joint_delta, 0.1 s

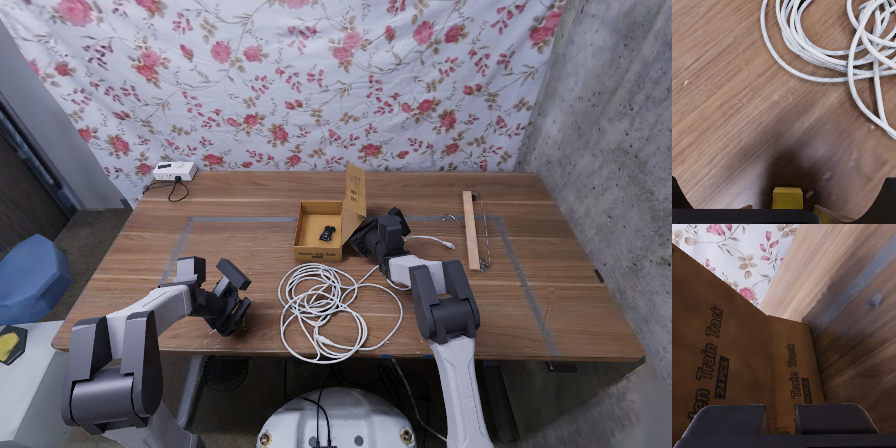R joints 13 141 95 27 -17 64, 608 -22 61, 81 49 -31, -7 -45 -89, 0. L joints 10 96 53 -24 26 47, 341 263 26, 43 -37 -82, -67 -74 -2, 52. Camera -100 -29 837, 70 3 -71, 3 -100 -2

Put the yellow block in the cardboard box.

R500500500500500500501 L488531510514500490501
